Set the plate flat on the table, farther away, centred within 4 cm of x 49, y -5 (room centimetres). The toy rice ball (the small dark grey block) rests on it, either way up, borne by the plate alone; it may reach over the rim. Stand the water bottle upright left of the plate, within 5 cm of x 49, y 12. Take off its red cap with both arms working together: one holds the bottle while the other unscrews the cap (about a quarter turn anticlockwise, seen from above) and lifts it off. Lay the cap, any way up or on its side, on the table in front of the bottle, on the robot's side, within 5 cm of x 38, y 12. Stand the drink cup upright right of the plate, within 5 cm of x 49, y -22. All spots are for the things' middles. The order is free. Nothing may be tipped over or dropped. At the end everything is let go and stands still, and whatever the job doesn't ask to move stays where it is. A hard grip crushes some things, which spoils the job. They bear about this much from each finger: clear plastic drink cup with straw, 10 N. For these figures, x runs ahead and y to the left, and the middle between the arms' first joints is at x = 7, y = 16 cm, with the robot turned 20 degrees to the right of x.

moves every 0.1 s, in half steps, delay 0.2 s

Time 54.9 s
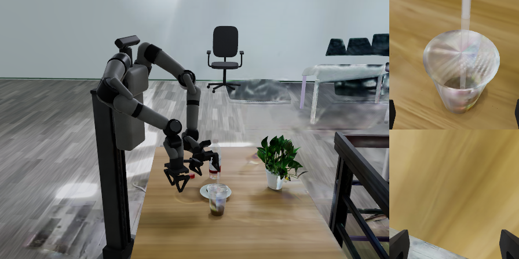C520 R483688598499600499550500413065e420585604 L521687632540543419411500455090e493599717

done
